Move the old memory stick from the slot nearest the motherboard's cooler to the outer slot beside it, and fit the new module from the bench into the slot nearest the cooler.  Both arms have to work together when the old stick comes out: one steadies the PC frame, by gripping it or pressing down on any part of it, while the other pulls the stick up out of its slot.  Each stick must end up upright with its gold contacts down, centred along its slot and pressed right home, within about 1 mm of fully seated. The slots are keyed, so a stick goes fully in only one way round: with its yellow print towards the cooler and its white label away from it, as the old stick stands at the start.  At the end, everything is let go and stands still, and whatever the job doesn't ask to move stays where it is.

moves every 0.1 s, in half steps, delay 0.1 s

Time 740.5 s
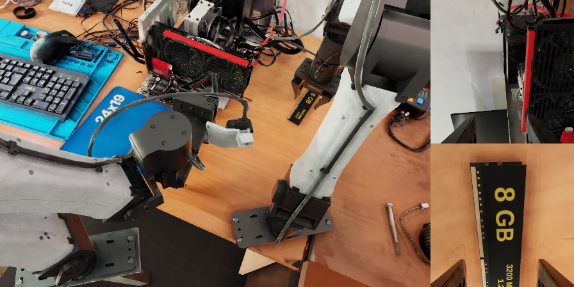C560 R572633356502600496581496442052 L508592333534503594497600498037

R502536498
R502536498
R502530498
R502524498
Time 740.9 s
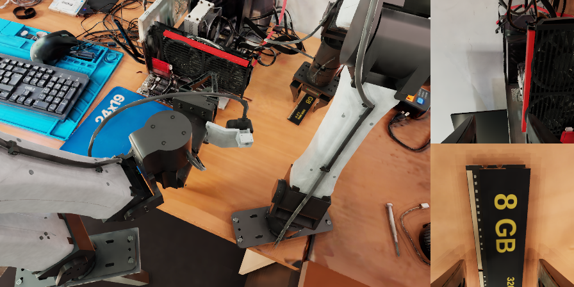C560 R572636356502600496581496442052 L508592333534503594497600498037

R502518498
R500518498
R501516496496500499486
R499512496496500499486
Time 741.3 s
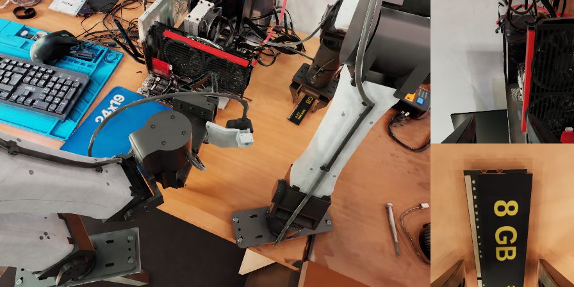C560 R573637356502600497581496442049 L508592333534503594497600498037

R499512496496500499492
R500512492
R500510492
R500510492
R500510492496500499479
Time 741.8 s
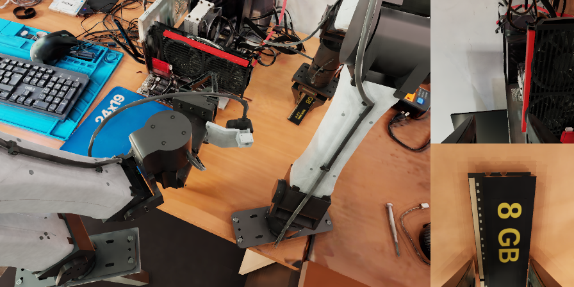C560 R572637357502600497581497442039 L508592333534503594497600498037

R502510492496500499479
R502510492494500499486
R502510490494500499486
R502510490494500499486
R502510492
R502510492
R502510490
R502510490
R502510490
R502510490
R502510490
R502510490
R502510490
R502510490
R502510490
R502510490
R502510492
R502510490
R502510490
R502484490
R502458490
R492430488
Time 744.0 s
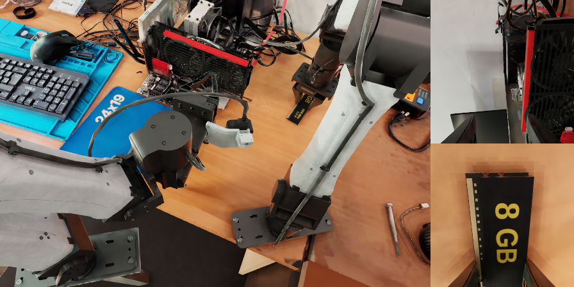C560 R572637356502600497581496442033 L508592333534503594497600498037

R484404488500496500490
R483406494506496501490
R471396491508494502490
R464394486508492502490
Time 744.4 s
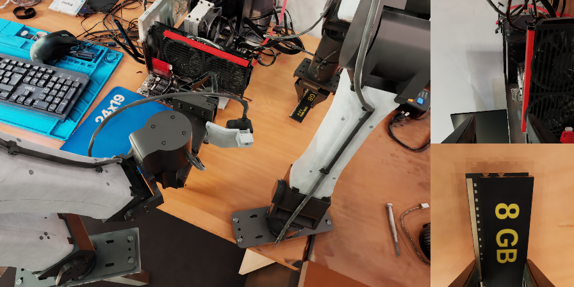C560 R571630354503600493582494443033 L508592333534503594497600498037

R455390480507490504490
R466410486509494504490
R465408484509494504490
R459408480507494506490
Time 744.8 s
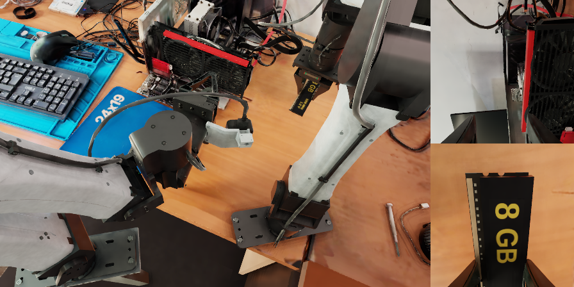C560 R567619351503600494585494447033 L508592333534503594497600498037

R450394476509492506490
R460410485509496506490
R456412478509496506490
R447416471506496508490
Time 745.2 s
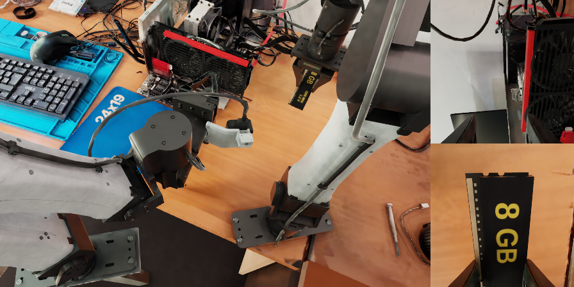C560 R562610348503600495587494452033 L508592333534503594497600498037

R439412470506494508490
R427414469508494508490
R419422467508494508490
R418434465506494508490
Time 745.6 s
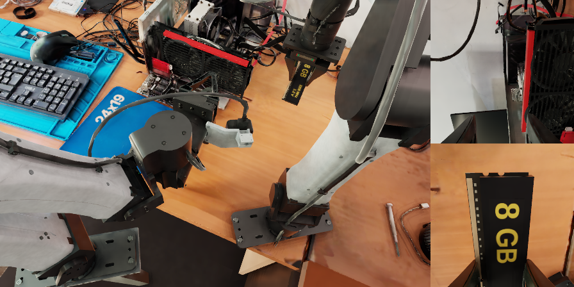C560 R554601345503600495590495457033 L508592333534503594497600498037

R414442464506496508490
R413446466508498508490
R410450465508498508490
R436456475508502508490
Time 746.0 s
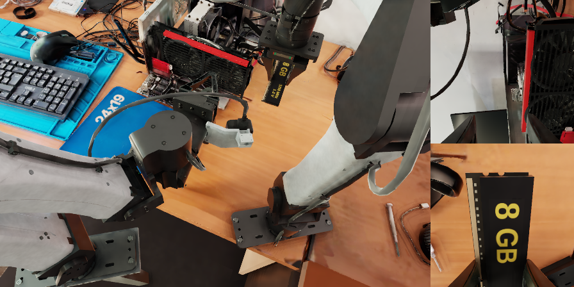C560 R541597341504600494593495464033 L508592333534503594497600498037

R435458479508502508490
R429456480508502508490
R426458481508500508490
R432460493508502508490
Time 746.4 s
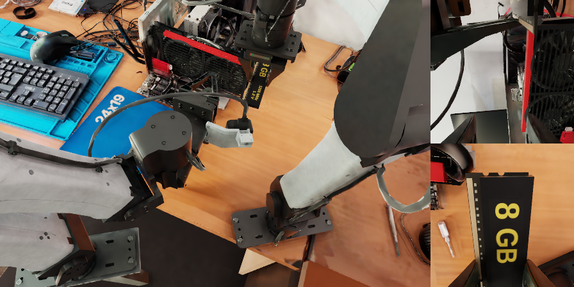C560 R530595338504600495595495469033 L508592333534503594497600498037

R442468503506508508490
R458472505505508507490
R461478508503508507490
R463478508503508507490
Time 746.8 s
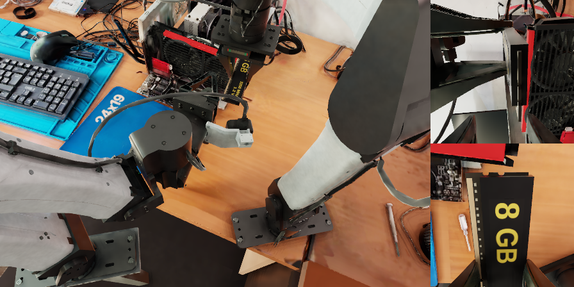C560 R521593338503600497595496469033 L508592333534503594497600498037

R461476510503506507490
R470478504503504507490
R475478501503506507490
R477476501503506507490
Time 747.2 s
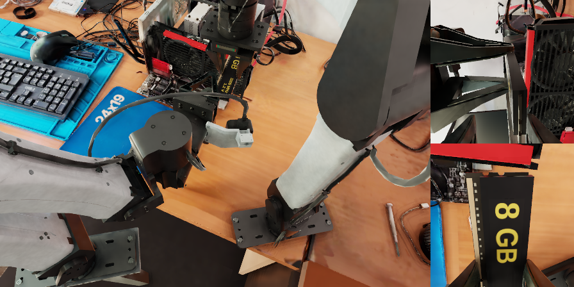C560 R517594340504600497595495468033 L508592333534503594497600498037

R475476502505504507490
R474476504505504507490
R475476502503504507490
R474476504503504507490
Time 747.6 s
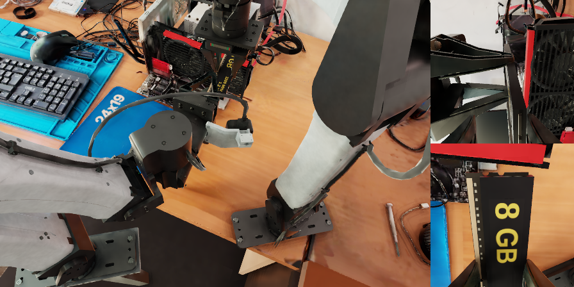C560 R515593341504600497595496468033 L508592333534503594497600498037

R479478501503502507490
R486478497503502507490
R491476494503502507490
R491476494503502507490 L500500500500500500484
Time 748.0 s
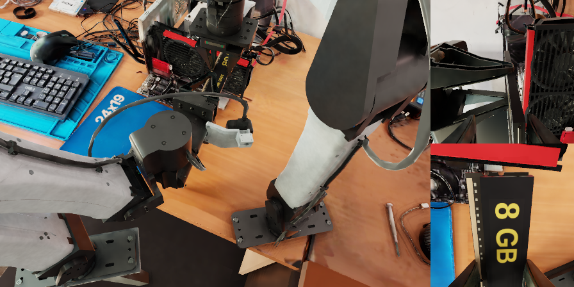C560 R513594342504600497595495468033 L508592333534503594497600498037

R491476494503502507490 L500500500500500500484
R493480494503502507490 L500500500500500500491
R495484495501502506490
R499488496
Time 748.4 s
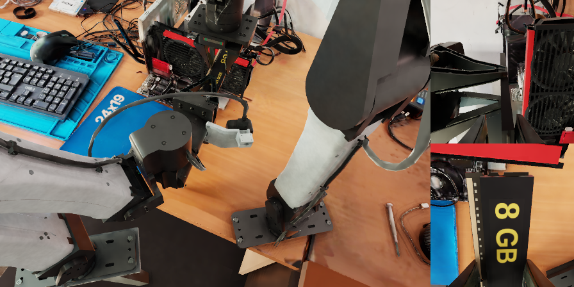C560 R512592342502600497594497467033 L508592333534503594497600498021

R498490498
R500492498 L500500500500500500479
R502494498 L500500500500500500479
L500500500500500500493
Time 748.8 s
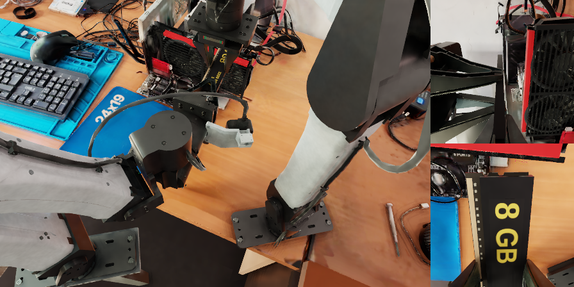C560 R512591342500600497594499467033 L508592333534503594497600498006

L500502500500500502494
L498502500500500502494
hold
hold
hold
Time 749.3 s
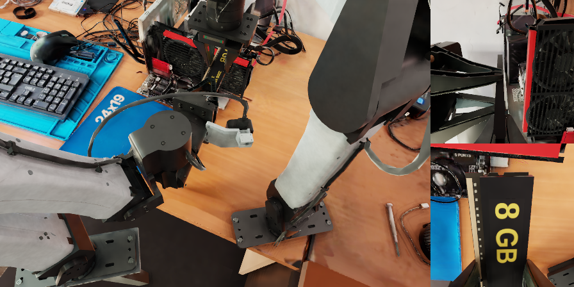C560 R512590342500600498594499466033 L508591333534502594497600499006

L500504500
L500504500
L500504500
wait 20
R500502500500500498514
R500502500500500498508
hold
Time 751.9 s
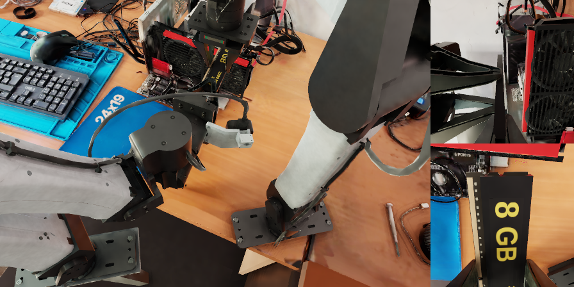C560 R512590342500600498594499466039 L508593333534505594495600497006

L500482502506500491494
L500474502507500487494
L500472502507500487494
L498472502507500487494
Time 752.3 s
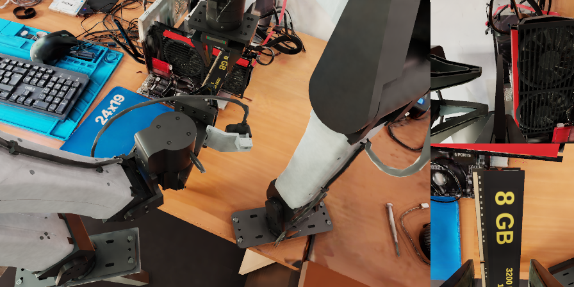C560 R512590342500600498594499466041 L508595333534508594492600495006

R500502502500500500507 L498474500507500489494
R500502502500500500507 L498480500506500491494
L498486500503500495494
L498492500
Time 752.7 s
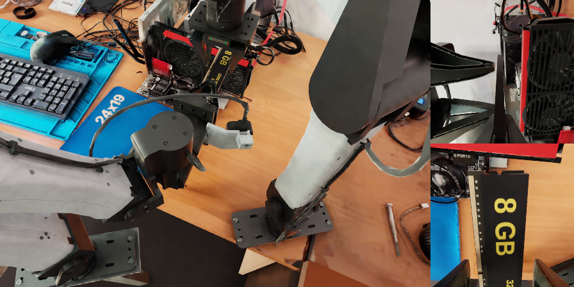C560 R512590342500600498594499466047 L508592333534504594496600498006

hold
hold
R500492502504500501500 L500504500491500477494
R500484502510500502500 L500506500482500455494
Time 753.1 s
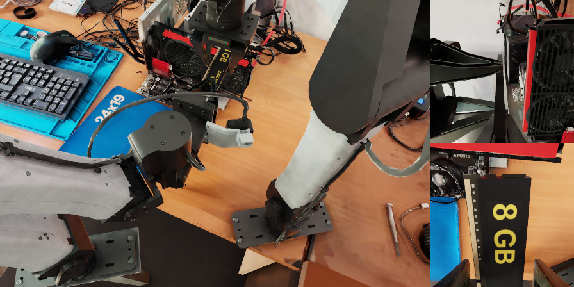C560 R512590342501600498594499466047 L508591333534502594498600498006

R500468502518500504500 L500506500470500423494
R498456502523500507500 L500504500465500410494
R495460503523500507500 L500504500469500421494
R496464501520500511495 L500504500467500412494
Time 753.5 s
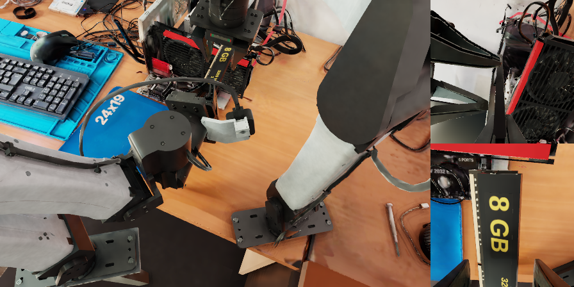C560 R513587341499600504594502466047 L508591333534502594531594487006

R495472503517502514495 L500506500466500408494
R495480503513500513500 L500506500469500421494
R493480503510500519493 L500506500468500417494
R491480502509500525493 L500506500464500408494
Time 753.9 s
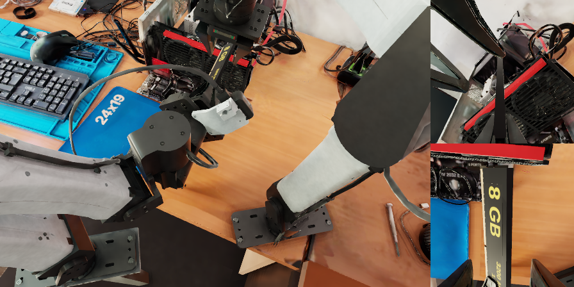C560 R513583340495599512594509467041 L508591333535501594566570474006

R491484502507500524500 L500506500469500421494
R490482500508498527493 L500506502468500417494
R487480501510496529493 L500506502465500410494
R487482503509496525500 L500506500469500421494
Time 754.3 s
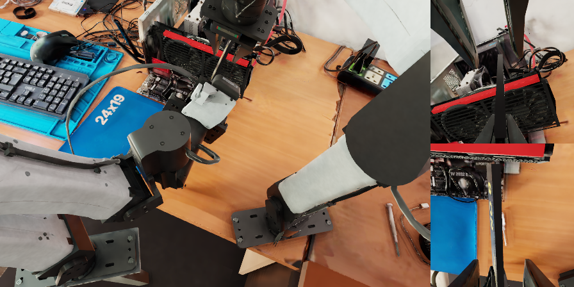C560 R514581339487598514592517465032 L508591333535501594589533467006

R487484505508496518500 L502506500479500448494
R484488509507494514500 L502506500488500473494
R486494509506494510500 L500506500492500488494
R488494509504496509500 L500506500
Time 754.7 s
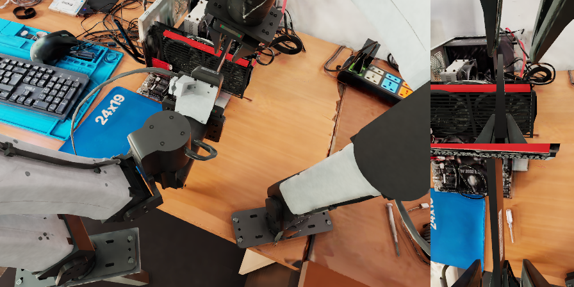C560 R514580338481597516591524465030 L508591332535501594594503465006

R490492510505496507500 L500506502
R492492508505498507500 L500508502
R495494505503498505500 L502508500
R497494503 L502508500
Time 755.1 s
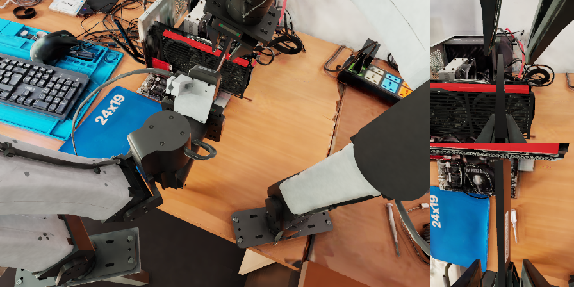C560 R513580339478596516591526467030 L508591332535500594594500465006

R498496502 L502506500
L502504500
hold
hold
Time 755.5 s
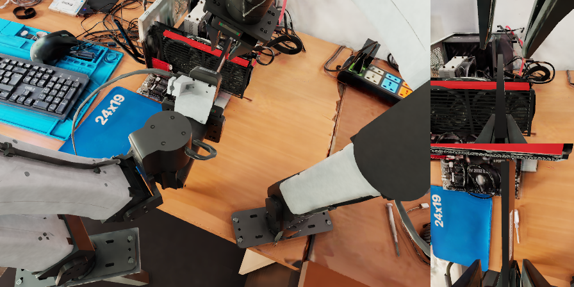C560 R512580339477596517591527467030 L508592332535502594594501465006

hold
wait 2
R498510502502500502500
R495522503499500504500
R496522501
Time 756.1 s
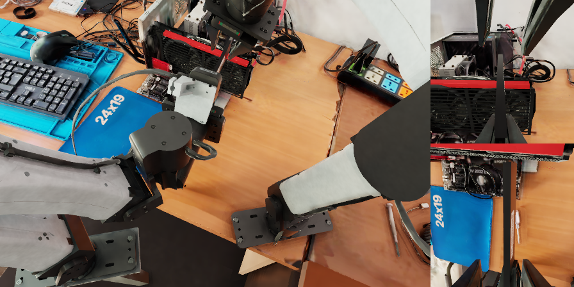C560 R512579340476596517590528468030 L508592332535502594594502465006

R496530499
R496530501497500503500
R498530500
R498526500
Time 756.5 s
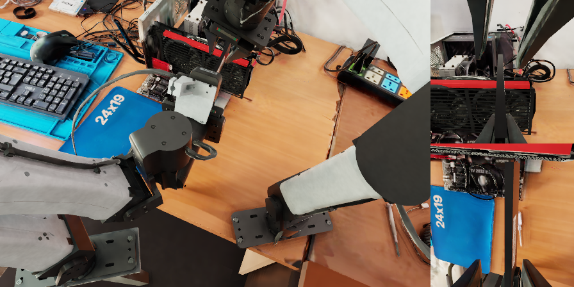C560 R511583340475595517590529468030 L508592332535502594594502465006

R500524500
R500522498
R500524498
R500526498
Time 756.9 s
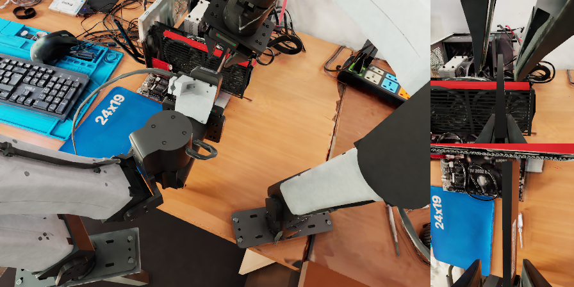C560 R511585340474595517590530468030 L508592333535502594594502465006

R501522496
R501518496
R501512496
R503512497
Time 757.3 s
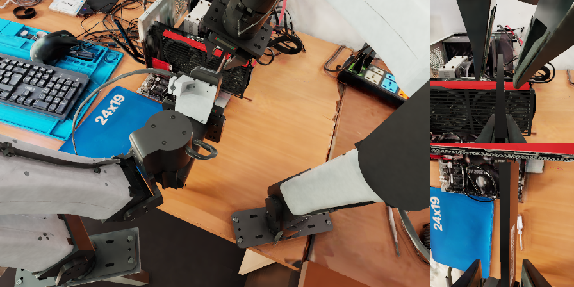C560 R511586340474595517590531468030 L508592333535502594594502465006

R503512495
R503512495
R501510494
R501506496
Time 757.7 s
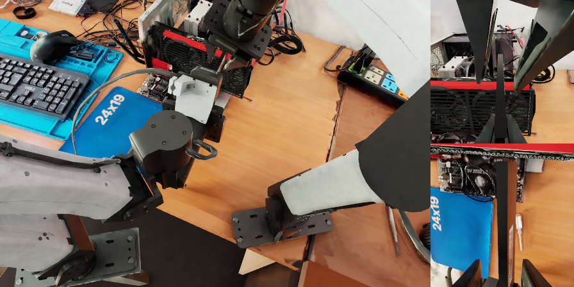C560 R511587340474595517590530468030 L508592333535502594594502465006

hold
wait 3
R500498500
R500496500
R500496500498500500488
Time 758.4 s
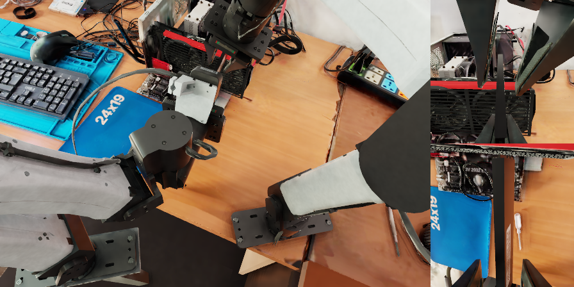C560 R511588340474595516590530468030 L508592333535502594594502465006

R500496500498500500488
R500496500500500500493
hold
hold
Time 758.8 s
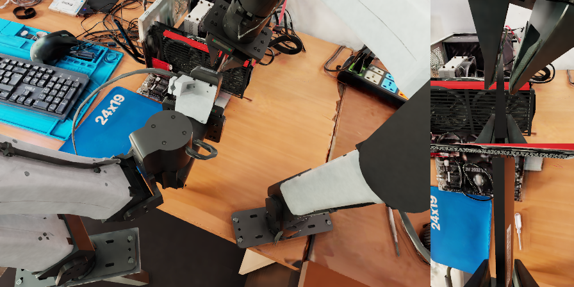C560 R511588340474595516590530468018 L508592333535502594594502465006

hold
R500496500500500500482
R500496500500500500482
R500498502500500500493
R500498500498500500493
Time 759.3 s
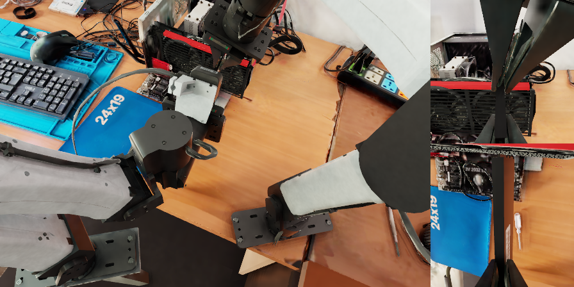C560 R511588340474595516590530468008 L508591333535502594594502465006

R500498500498500500493
hold
L498506500
L498506500
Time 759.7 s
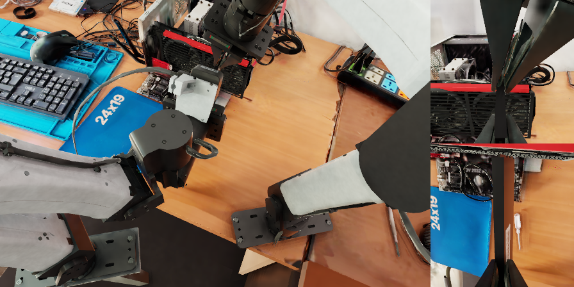C560 R511587340474595517590530468008 L508591333535501594594502465006

L498506500
L498506498
L498506498
L498506498
L498506500
L498506500
L498504498
L500504498
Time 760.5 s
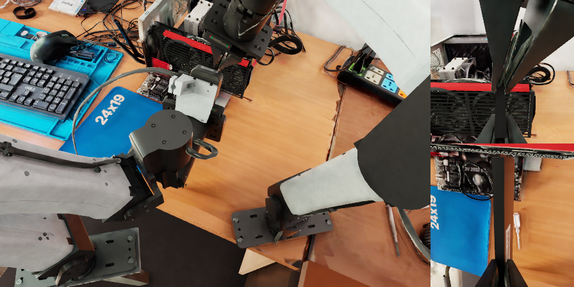C560 R511587340475595515590529468008 L508591333535501594594502465006

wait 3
L498502500500500500514
L500502500500500500509
L500502500500500500506
hold
R503502503
